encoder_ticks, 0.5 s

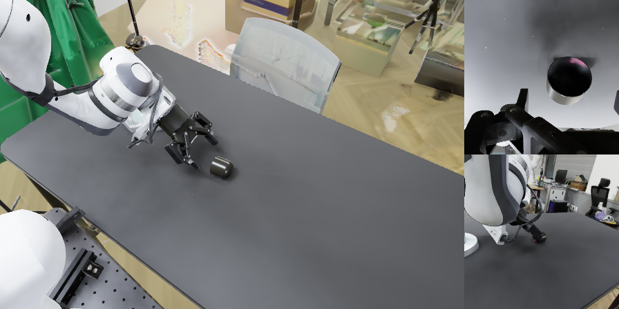R joints 74 46 -46 -124 -17 140 123, 508 95 58, 15 -70 -70, 98 22 0, 88. Camera 121 -305 748, 49 40 -78, 63 -77 0
2887,2567,1523,637,1853,3637,3452,88

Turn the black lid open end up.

2834,2613,1541,635,1844,3704,3456,88
